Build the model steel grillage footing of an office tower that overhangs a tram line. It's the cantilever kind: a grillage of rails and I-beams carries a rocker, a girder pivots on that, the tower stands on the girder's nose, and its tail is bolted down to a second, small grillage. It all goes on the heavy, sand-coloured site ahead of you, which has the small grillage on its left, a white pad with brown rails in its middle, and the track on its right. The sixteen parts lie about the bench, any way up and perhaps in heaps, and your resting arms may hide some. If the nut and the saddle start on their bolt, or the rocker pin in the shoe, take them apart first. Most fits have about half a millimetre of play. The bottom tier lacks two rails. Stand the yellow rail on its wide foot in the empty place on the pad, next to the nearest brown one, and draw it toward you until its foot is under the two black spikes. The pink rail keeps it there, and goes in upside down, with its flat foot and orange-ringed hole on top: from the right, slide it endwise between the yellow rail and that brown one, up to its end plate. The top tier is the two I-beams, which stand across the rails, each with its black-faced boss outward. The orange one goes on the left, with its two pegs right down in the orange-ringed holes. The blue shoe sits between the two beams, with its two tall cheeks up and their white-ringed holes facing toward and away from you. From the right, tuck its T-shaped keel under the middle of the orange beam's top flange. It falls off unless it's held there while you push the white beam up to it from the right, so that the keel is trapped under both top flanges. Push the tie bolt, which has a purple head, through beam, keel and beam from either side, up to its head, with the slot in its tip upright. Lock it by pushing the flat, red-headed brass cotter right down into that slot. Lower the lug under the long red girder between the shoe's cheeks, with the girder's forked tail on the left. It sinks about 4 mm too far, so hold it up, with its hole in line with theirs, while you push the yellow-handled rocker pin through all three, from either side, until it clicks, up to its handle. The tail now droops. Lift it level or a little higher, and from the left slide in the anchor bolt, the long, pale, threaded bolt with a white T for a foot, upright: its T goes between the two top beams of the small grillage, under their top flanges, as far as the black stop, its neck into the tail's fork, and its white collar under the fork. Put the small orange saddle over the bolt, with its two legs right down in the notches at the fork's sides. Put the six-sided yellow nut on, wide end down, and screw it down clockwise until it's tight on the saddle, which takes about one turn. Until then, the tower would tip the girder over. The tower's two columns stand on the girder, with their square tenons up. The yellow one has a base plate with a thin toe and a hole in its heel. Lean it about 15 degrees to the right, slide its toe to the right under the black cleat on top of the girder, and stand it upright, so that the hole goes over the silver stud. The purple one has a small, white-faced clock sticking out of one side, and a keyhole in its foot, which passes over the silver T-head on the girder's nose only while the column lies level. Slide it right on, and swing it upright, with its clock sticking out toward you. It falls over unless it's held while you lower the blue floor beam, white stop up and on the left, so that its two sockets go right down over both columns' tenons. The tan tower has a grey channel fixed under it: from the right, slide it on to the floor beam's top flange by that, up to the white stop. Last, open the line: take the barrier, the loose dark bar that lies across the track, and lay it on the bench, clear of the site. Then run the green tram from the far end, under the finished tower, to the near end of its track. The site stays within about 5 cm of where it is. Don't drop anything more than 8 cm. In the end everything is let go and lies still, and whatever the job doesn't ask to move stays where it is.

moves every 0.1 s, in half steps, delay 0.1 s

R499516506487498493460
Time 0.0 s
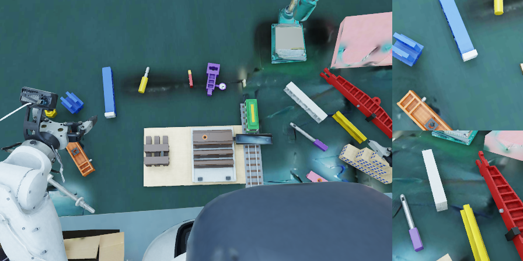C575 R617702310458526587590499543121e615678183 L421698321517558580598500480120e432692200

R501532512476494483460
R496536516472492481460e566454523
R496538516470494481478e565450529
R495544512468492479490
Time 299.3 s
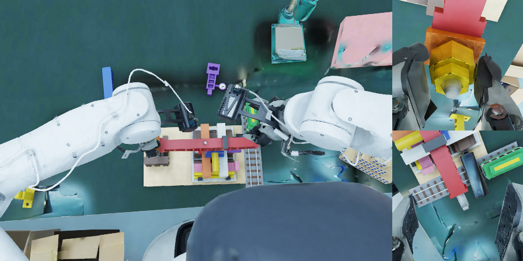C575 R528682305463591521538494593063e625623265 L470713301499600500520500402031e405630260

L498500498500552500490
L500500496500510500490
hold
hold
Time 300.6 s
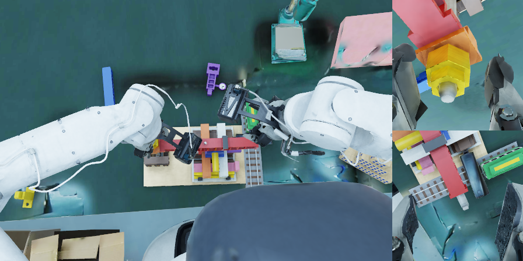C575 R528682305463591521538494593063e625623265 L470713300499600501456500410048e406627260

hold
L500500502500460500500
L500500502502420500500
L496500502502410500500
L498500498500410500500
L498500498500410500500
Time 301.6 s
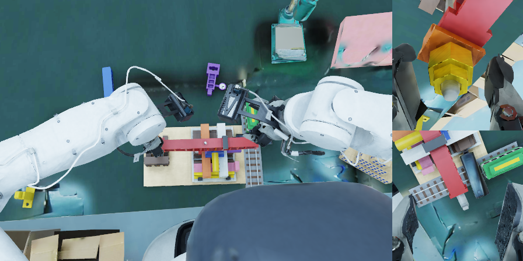C575 R528682305463591521538494593063e625623265 L470713301499600500556501417048e406627260

L502500500500500500460
L502500500500500500466
L500500500500500500470
L500500502500500500470
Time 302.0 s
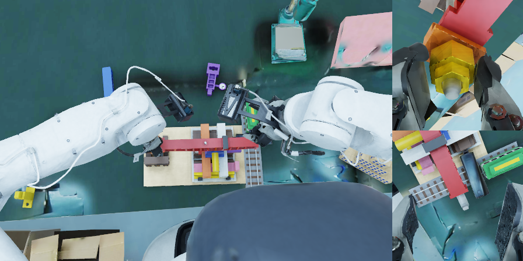C575 R528682305463591521538494593063e625623265 L470713301499600500556501417031e406626261

L500500500500500500470
L500500500500540500490
L500502500500580500490
L500502500500590500490
L500502498500590500490
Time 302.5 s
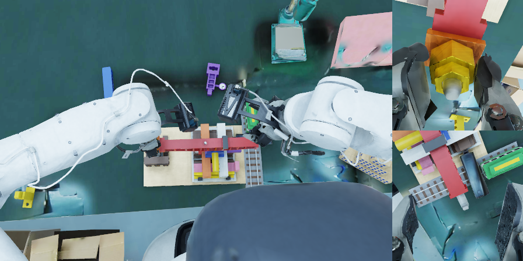C575 R528682305463591521538494593063e625623265 L470713301499600500520501402031e406626261

L500502498500590500490
L502502496500590500490
L502500496498550500518
L503500494498510500518
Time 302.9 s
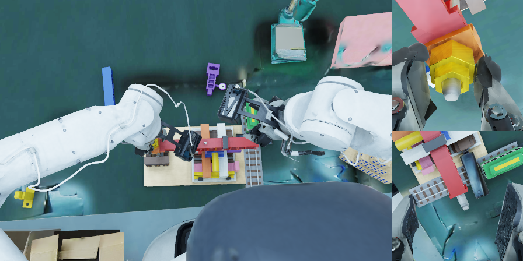C575 R528682305463591521538494593063e625623265 L469714301499600501458501409032e406625261

L502500498500500500515
hold
hold
hold
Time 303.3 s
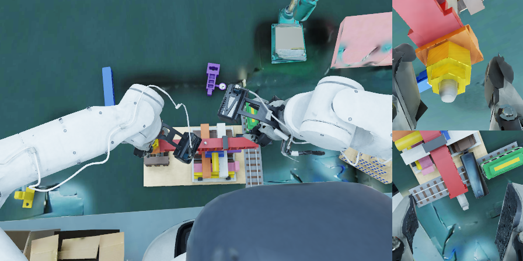C575 R528682305463591521538494593063e625623265 L469714300499600501456500410048e406625261

hold
L500500500500460498500
L500500500500420498500
L496500502500410502500
L496500502500410502500
L498500502500410500500
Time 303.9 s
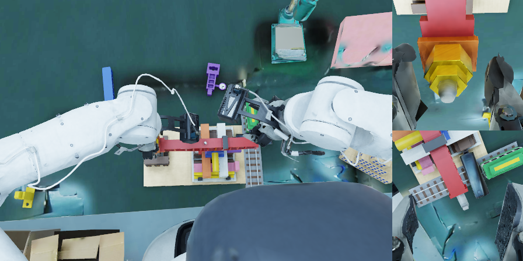C575 R528682305463591521538494593063e625623265 L470714301499600500520501402048e406625261

L500500502500410500500
L498502502500450500500
L500502502500490500500
L498500502500500500460
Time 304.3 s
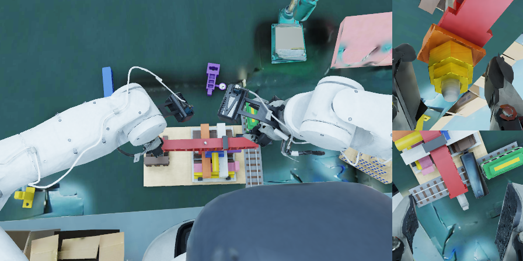C575 R528682305463591521538494593063e625623265 L470714301499600500556501417048e406626261

L500500502500500500460
L500500502500498498466
L500500502500498498470
L498500502500500500470
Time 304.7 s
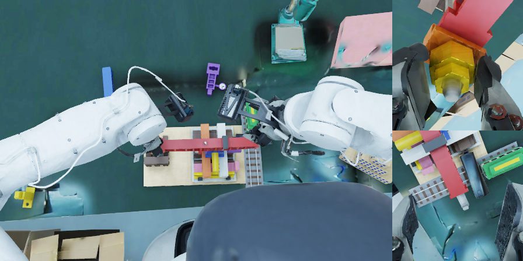C575 R528682305463591521538494593063e625623265 L470714301499600500556500417031e406626261

L500500502500500500470
L500500502502530500490
L500500502502560500490
L500500500500538500518
L500500500500508500518
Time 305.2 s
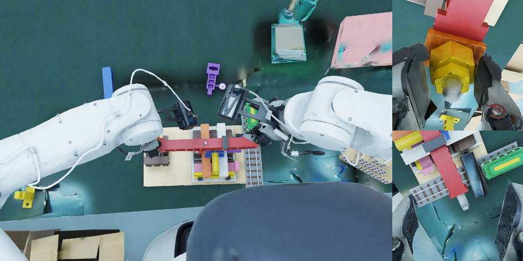C575 R528682305463591521538494593063e625623265 L470714301499600500533501406033e406626261

L500500502500500500515
hold
hold
hold
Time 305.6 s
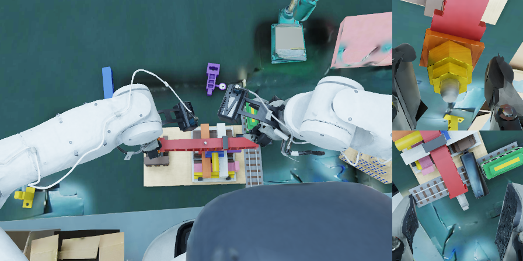C575 R528682305463591521538494593063e625623265 L470714301499600500533501405048e406625261

hold
L500500500500460500500
L500500500500420500500
L500500500500410498500e498504498
L498502500500410498500e496504496
L496500502500410500500
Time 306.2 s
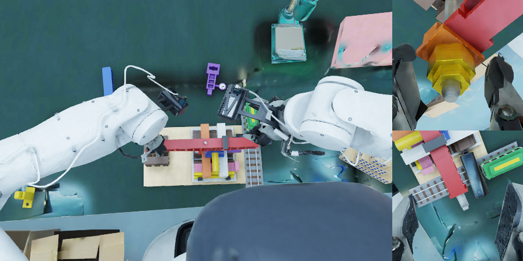C575 R528682305463591521538494593063e625623265 L470714301499600500578500438048e406627261

L500500500500410500500
L500502500500450500500
L500502500500490500500
hold
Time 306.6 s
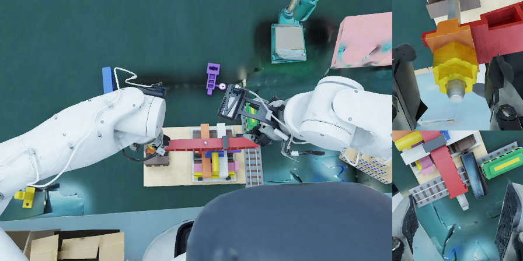C575 R528682305463591521538494593063e625623265 L469714301499600499598501480048e406629260

hold
L502500502500496498500
L506500505500494498500
L504502502500496500460
L502502500500498500460
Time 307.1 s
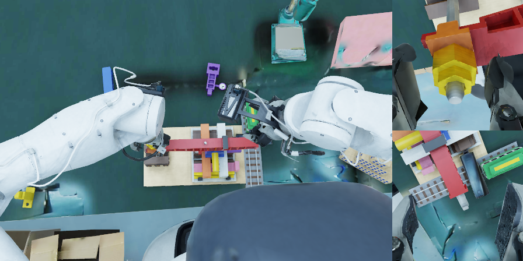C575 R528682305463591521538494593063e625623265 L470714302500600499599500483034e406629260

L500502498500500500466
L500502498500500500470
L500500500500500500470
L500500498500500500470
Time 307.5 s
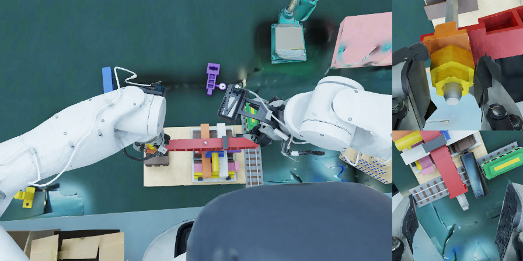C575 R528682305463591521538494593063e625623265 L470714302499600499599500483031e406629260

L500502498500534500490
L500502500500566500490
L498502498500576502490
L496502498500576502490
L496502498500576502490
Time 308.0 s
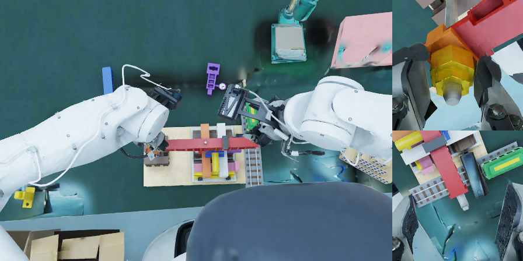C575 R528682305463591521538494593063e625623265 L470714302500600500576500434031e407626261

L498502498500576502490
L500502498500542500490
L500500498500508500490
Le502490502
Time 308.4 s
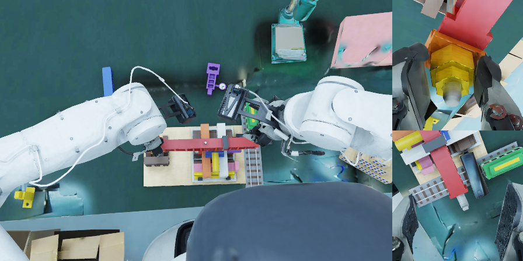C575 R528682305463591521538494593063e625623265 L470714302499600500550501414031e407624262

Le502490502
hold
hold
hold
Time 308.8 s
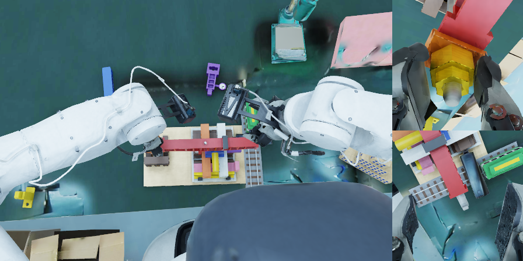C575 R528682305463591521538494593063e625623265 L470714301499600500550501414031e408623262

hold
L502500500498500500490
L502500500498540502490
L498500502500578502490
L498500502500588500490
L498500500500590500490
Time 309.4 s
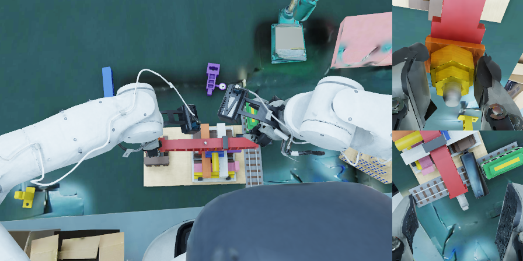C575 R528682305463591521538494593063e625623265 L471714301499600500514500401031e408622262

L498500500500590502490
L500500498500590502490
L500500498500550500490
L500500498498510500467
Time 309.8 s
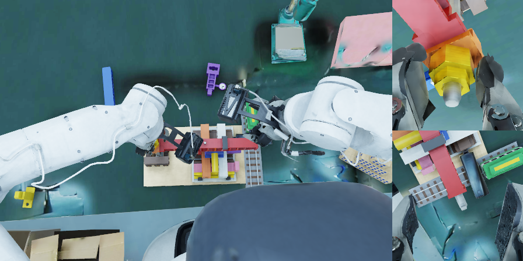C575 R528682305463591521538494593063e625623265 L470714301498600502451501413034e408622262

L500502498498500500467
L500502498500500500467
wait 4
L500500498498500500517
L500500498498500500517
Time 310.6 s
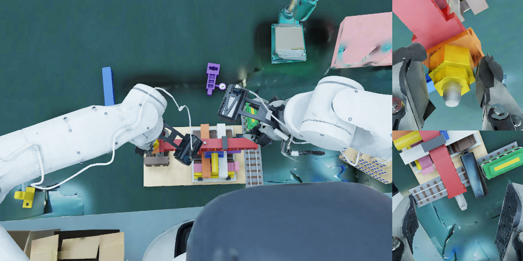C575 R528682305463591521538494593063e625623265 L470714301498600501451500413035e408622262

L500500500500500500515
hold
hold
hold
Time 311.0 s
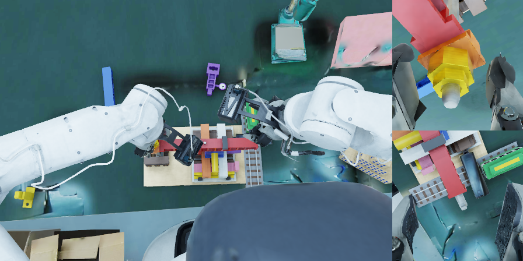C575 R528682305463591521538494593063e627623263 L470714301498600501451500413050e408621262

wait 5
R534480504 L500480500
R570460505 L500458500
R583448511 L476442495500508500500
R584448509 L453436489500516500500
R571454510 L441462484502518500516e494376463
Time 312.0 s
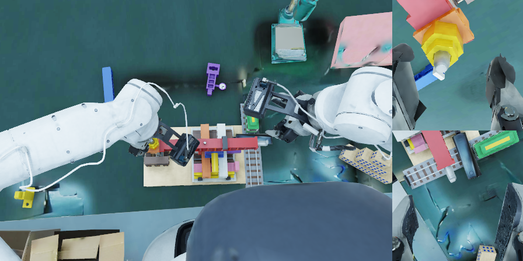C575 R544674306463591519537495593063e633622255 L467704299501600500447500415050e405613258

R559460510 L423486486504522504516
R553464508 L420500477500522504510
R534476506 L450500483498512502500e495458473
R533476508 L454506483498512502500
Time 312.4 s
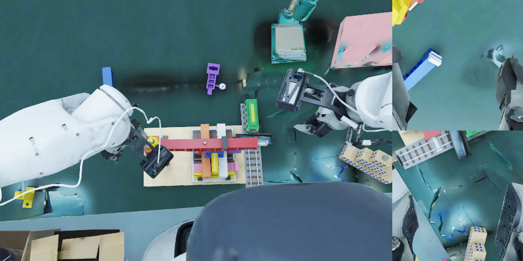C575 R554667307463591520538494593063e638623247 L454703295499600501435500424066e402599251

R546472505 L440512482500520502500
R555466510 L432516473498518500500
R536476506 L456510481498510500500
R514488505 L458514481498510500500e494482479
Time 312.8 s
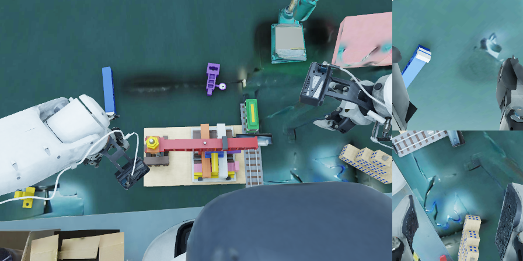C575 R562663308463591520537495593063e640623243 L443705293499600502426500432066e398598245

L444518480500518500500e497474476
L430520475498520502500
L456514483498512500500
Re500486498 L456516483498510500500
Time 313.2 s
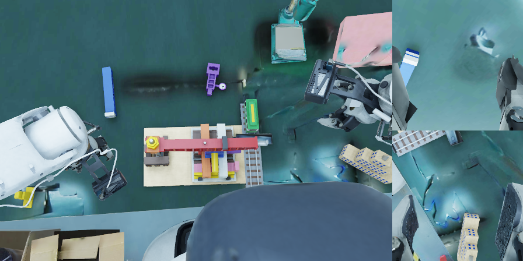C575 R563662308463591520538494593063e640623242 L433709289499600502418500442066e396595240

Re500484496 L441520484500516500500e503476486
L432524479500518500500e505476486
L449514485500512504500
L454516483498510502500
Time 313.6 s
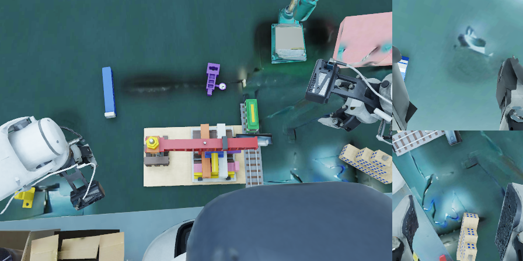C575 R563662308463591521538494592063e640621241 L422713286500600502412501453066e396592237

L443522484500518500500
L430526479500516502500
L453518485498510500500
L453518485498510500500
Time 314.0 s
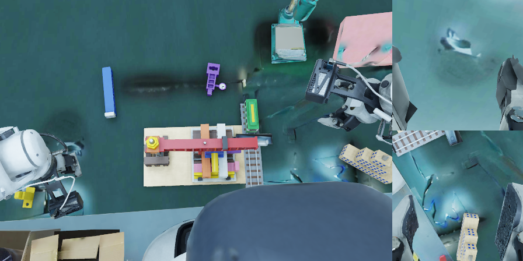C575 R563662308463591521538494593063e640621241 L411718282500600502407501465066e394593234

Re500486498 L441524484500516502500
Re498484498 L432530477498516502500
L456520483498510500500
L454524483498510500500
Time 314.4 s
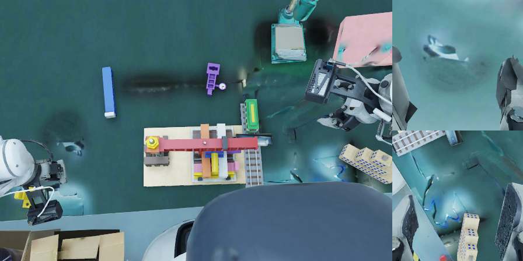C575 R563662308463591521538494593063e640619241 L400722279500600502403500475066e393594234

L444530482500516500500
L434536475498516502500
L456524483498510502500
L455526485500510502500
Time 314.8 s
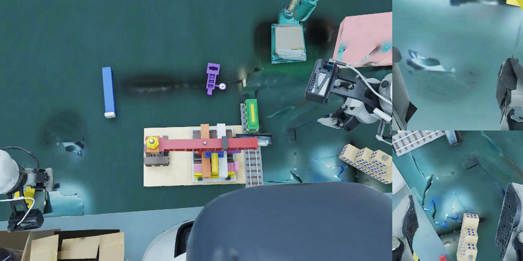C575 R563662308463591521538494593063e640619241 L391728277501600501401501486066e392597233

L447534484500516500500
Re498486498 L442540476498514502500
Re498486498 L457528483500510502500
L465524486500508500500
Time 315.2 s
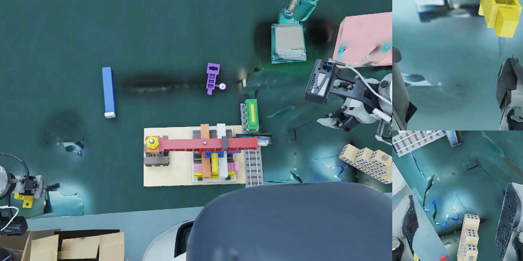C575 R563662308463591520538494593063e640618240 L381734274501600502400501498066e390602234

L467524488500508500500
L471524489498506502500
L477518494498506502500
L480514496
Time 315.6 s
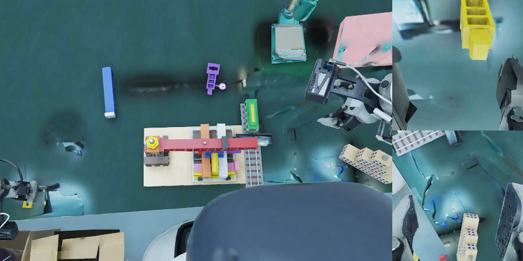C575 R563662308463591521538494593063e640617240 L376738272501600501400501503066e390605235

L484512496500504500500
L486510497
Re498486498 L486508497500502500500e506502515
Re498484498 L488508499e508502517
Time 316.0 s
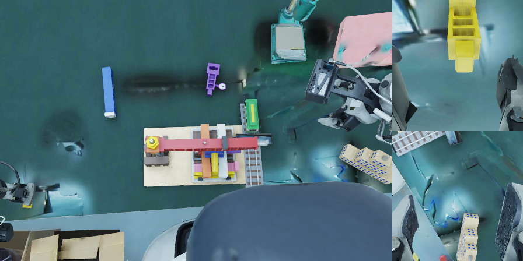C575 R563662308463591520537495593063e640617240 L373741271501600501400501506066e390607236

L486508495500504502500
L488508495
L492504495
L496502500
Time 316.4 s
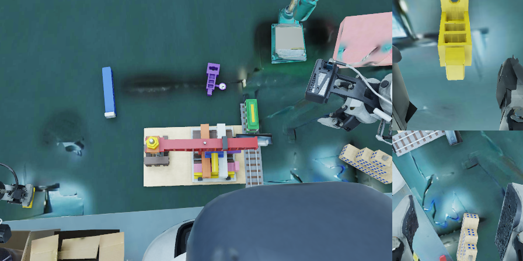C575 R563662308463591521538494593063e640615240 L371742270501600501400501508066e390608238

hold
hold
L498520502500500500489
L498540502500498502489
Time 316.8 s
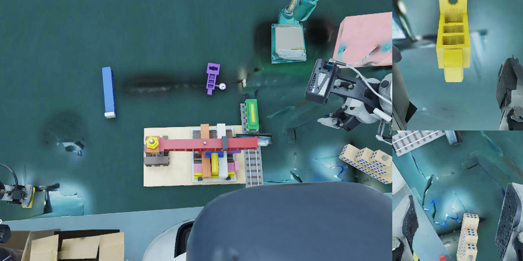C575 R563662308463591521538494593063e640615240 L371744271501600502400501508062e390609239

L500532498498498502493
L500526498
L498526500
L500528498
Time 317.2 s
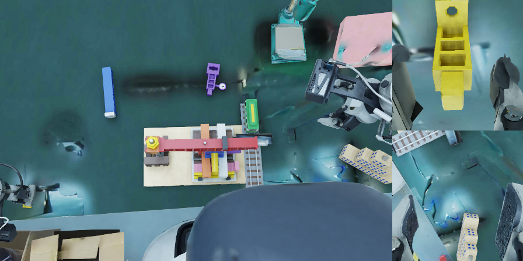C575 R563662308463591521538494593063e640615240 L371750271500600501400500507056e391614242

L500522500
L500514500
L500510500
L500512500
